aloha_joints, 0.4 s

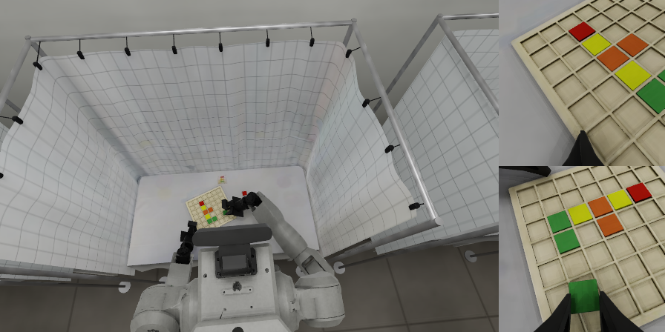R joints -6 -20 34 98 21 -25 66, 422 65 44, -4 71 -71, 100 3 -2, 23. L joints -38 14 -1 -118 -1 26 7, 358 239 19, 78 -13 -62, -24 -96 -11, 0. Camera 37 -30 1355, 44 -3 -90, -7 -100 0
[-0.672, 0.241, -0.014, -2.056, -0.009, 0.452, 0.119, 0.00, -0.097, -0.343, 0.601, 1.712, 0.363, -0.439, 1.158, 0.26]

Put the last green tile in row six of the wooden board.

[-0.672, 0.241, -0.014, -2.056, -0.009, 0.452, 0.119, 0.00, -0.239, -0.341, 0.717, 1.627, 0.403, -0.311, 1.266, 0.18]
